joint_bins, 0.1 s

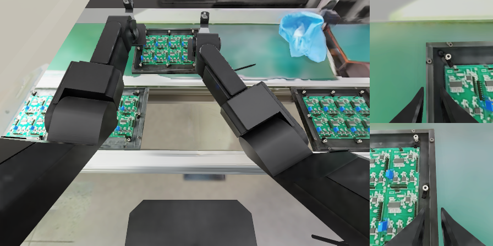R joints -43 -6 30 -60 -11 -31 56, 755 -34 28, 71 0 -70, -2 -100 -1, 22. L joints 51 -4 -10 44 10 3 -49, 831 212 35, 71 0 -70, -1 -100 -1, 23. Torso joints 120. Base. Camera 220 24 431, 50 0 -86, 0 -100 0

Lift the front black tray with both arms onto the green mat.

128 128 128 127 128 128 132 59 128 128 128 130 128 128 120 59 128 128 128 128
